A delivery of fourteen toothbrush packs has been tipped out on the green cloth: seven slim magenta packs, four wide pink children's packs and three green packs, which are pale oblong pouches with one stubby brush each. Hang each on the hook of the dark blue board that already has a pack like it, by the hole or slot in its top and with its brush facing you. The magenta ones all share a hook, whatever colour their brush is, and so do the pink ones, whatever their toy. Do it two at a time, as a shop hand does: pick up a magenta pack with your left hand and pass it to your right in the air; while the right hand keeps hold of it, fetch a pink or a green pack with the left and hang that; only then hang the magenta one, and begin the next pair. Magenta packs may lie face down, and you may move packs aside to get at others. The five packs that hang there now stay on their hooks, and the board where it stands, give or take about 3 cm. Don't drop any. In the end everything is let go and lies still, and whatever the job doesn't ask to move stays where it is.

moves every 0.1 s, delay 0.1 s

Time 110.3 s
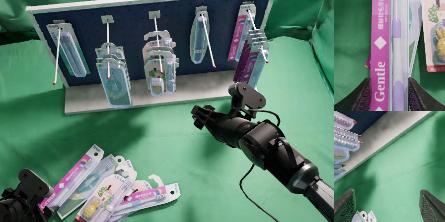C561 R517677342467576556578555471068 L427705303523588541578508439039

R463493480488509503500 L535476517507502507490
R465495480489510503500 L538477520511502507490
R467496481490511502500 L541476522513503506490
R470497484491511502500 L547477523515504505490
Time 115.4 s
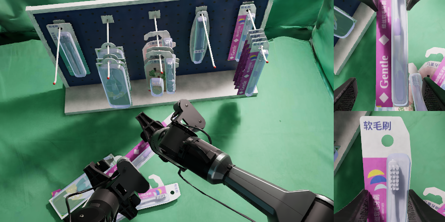C561 R492691339476587544566547442040 L470686313512572568565546440079

R556486536521477499490 L477517493469486495520
R562475528525474498490 L475521494467486494510
R562468519527475498490 L477523493467488495500
R559464511532479494490 L481522494471491495500
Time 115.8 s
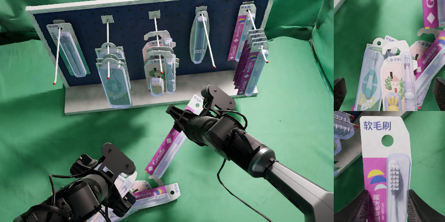C561 R512687348466577553580554473040 L461691312508591542578521441099

R559463508536484491490 L484519494475492495500
R557464506538490486490 L489514495482495496500
R555464505539495483490 L492510496487496497500
R553464505539500481490 L496506497492498498500
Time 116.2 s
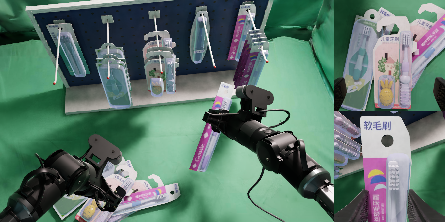C561 R531678349463558572588547506040 L457696311510597522583504445099

R553463504539503479490 L498503498495499499500
R550463506535506476490 L500502499
R549464509531509475490
R542469511523511477490
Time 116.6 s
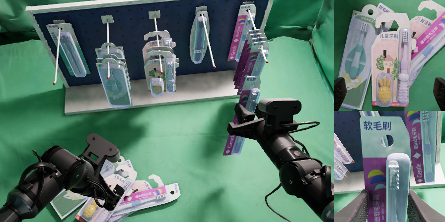C561 R546669351476535591596519518040 L457696311511597520584501446099

R534474511517510479490 L499502499
R522483512510508487490
R513490515506505494490
R507492513504503499490
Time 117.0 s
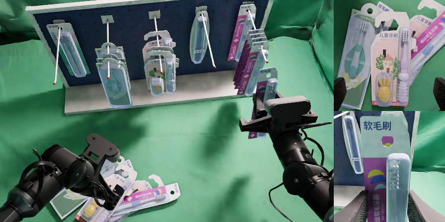C561 R553665355487526596599499514040 L456697311511598518584500446099

R505493509503503500490
R504492506503502501490
R505492505503502501490
R504493504503502501490
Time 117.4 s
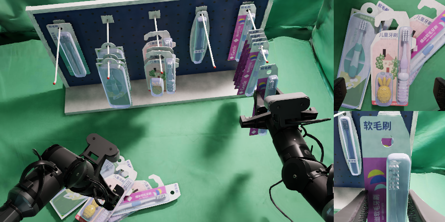C561 R553665356487526596599499513040 L456697311511598518584500446099

R504493504503502501490
R503494503503502501490
R503496502
R502498501
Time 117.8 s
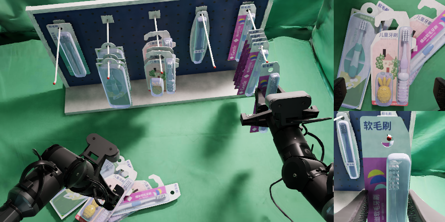C561 R554663357489524596599499512040 L456697311511598518584500446099

hold
hold
hold
L502513503493501504500
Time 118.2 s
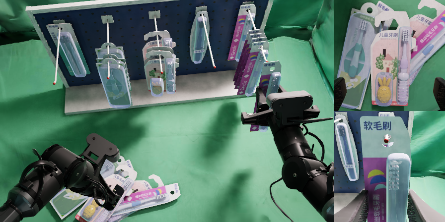C561 R554663357489523597599500511040 L456697311511598518584500446099

L504526505486501507500
L504539504485501508500
L503544502487501508500
L502539501493501506500
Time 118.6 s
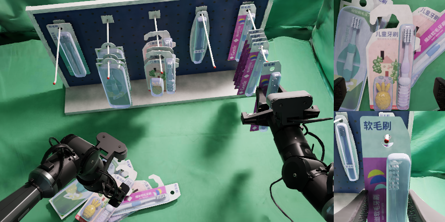C561 R554663357489523597599500511040 L457708311503600501583498445099

L502533501497501503500
L502525502
L501522500
L500514500
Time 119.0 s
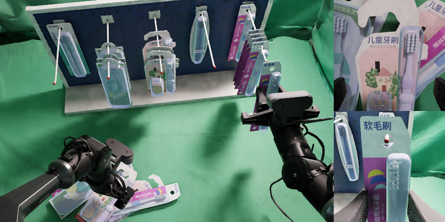C561 R554663357489523597599500511040 L458716312501600497583498444099

L499508499
L499504499
L498503499
L498503499
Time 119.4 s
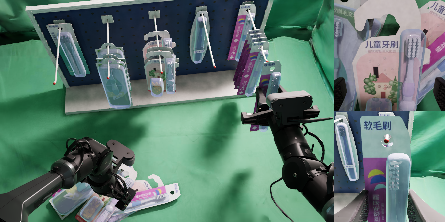C561 R554663357489523597599500511040 L458718312501600498583498444099

L498503499
L499503499
hold
hold
